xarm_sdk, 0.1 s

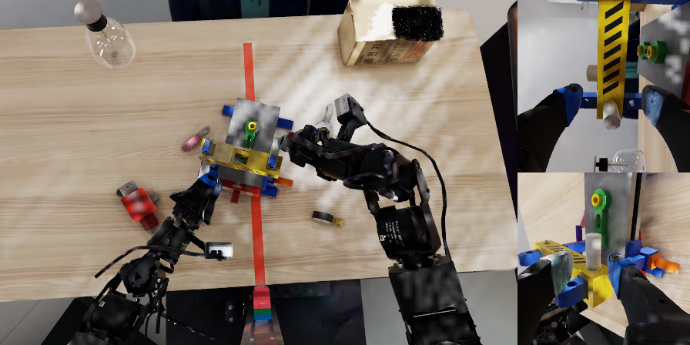R 333 -64 151, 42 59 -69, -20 -68 -71, 28. L 284 64 132, 79 -61 -2, -2 0 -100, 51. Camera 154 1 750, 22 -2 -98, -5 -100 1
right.set_servo_cartesian([332.8, -63.8, 151.5, -134.2, -9.8, -26.1])
right.set_gripper_position(256)
left.set_servo_cartesian([283.6, 63.8, 131.7, -91.1, -0.8, -127.4])
left.set_gripper_position(461)

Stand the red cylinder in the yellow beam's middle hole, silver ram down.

right.set_servo_cartesian([325.2, -76.1, 162.3, -134.2, -9.7, -26.8])
right.set_gripper_position(255)
left.set_servo_cartesian([276.5, 101.0, 135.0, -95.8, 1.1, -129.4])
left.set_gripper_position(597)
